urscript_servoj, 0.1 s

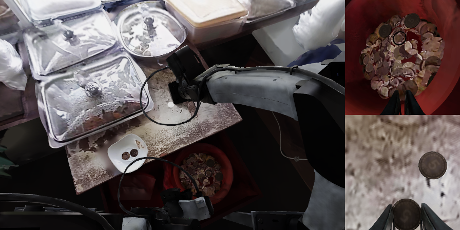R joints 39 121 76 -14 9 15, 403 -21 19, 50 19 -85, 36 -93 0, 27. L joints -90 123 35 31 -32 -5, 86 -47 -70, 52 -48 -71, -85 -37 -38, 8. Camera 56 -2 566, 42 1 -91, 2 -100 -1
servoj([0.6750, 2.1164, 1.3264, -0.2417, 0.1623, 0.2641]) # right
rq_move(185) # right
servoj([-1.5739, 2.1380, 0.6162, 0.5451, -0.5513, -0.0958]) # left
rq_move(235) # left

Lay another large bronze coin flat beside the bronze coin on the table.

servoj([0.6618, 2.1171, 1.3442, -0.2224, 0.1745, 0.2538]) # right
rq_move(196) # right
servoj([-1.5784, 2.1852, 0.6135, 0.5114, -0.4921, -0.0988]) # left
rq_move(237) # left
